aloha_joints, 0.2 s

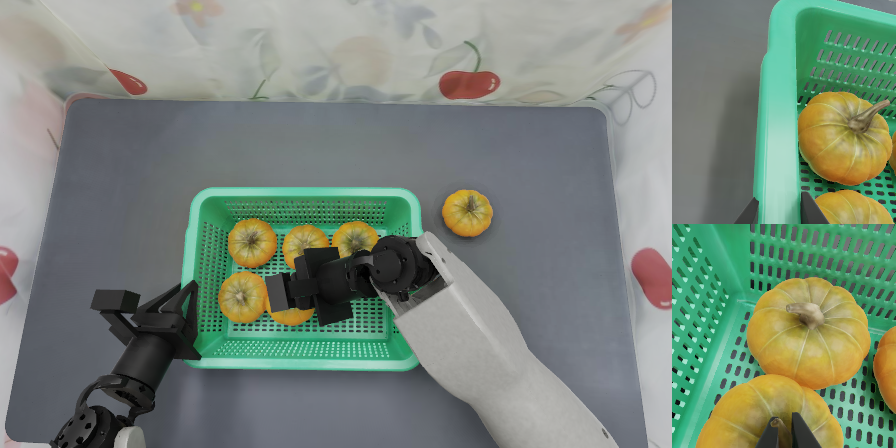R joints -10 -8 41 95 26 -21 72, 384 203 76, -19 75 -63, 96 26 2, 6. L joints -36 10 18 -124 27 37 10, 387 345 102, 83 -14 -54, 1 -96 27, 17. Camera 362 110 672, 22 4 -97, 4 -100 -3
[-0.628, 0.169, 0.317, -2.164, 0.480, 0.649, 0.183, 0.19, -0.171, -0.132, 0.722, 1.650, 0.462, -0.370, 1.261, 0.07]

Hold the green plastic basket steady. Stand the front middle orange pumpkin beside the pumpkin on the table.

[-0.628, 0.169, 0.317, -2.164, 0.480, 0.649, 0.183, 0.13, -0.167, -0.135, 0.718, 1.655, 0.454, -0.373, 1.261, 0.00]
